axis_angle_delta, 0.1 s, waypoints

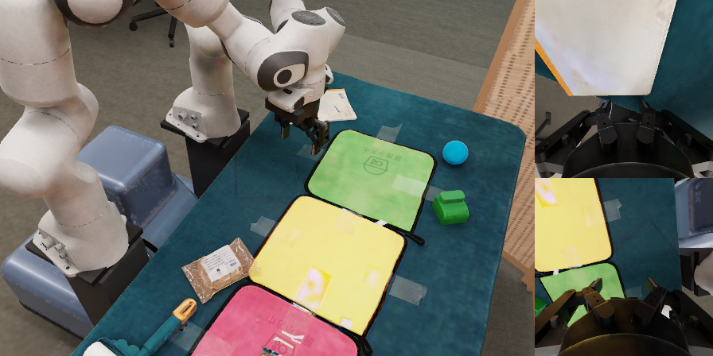R 307 167 130, 0 0 -100, -98 21 0, 85. L 131 379 20, -37 -25 -89, 56 -83 0, 55. Camera 653 -623 904, -34 61 -72, 87 48 0

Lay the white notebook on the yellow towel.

right position: -0.1 -0.1 0.0; rotation: -0.37 -0.70 0.61 0.7; gripper: 8.5
left position: 0.4 0.4 -0.3; rotation: 0.18 0.54 0.82 0.4; gripper: 5.5
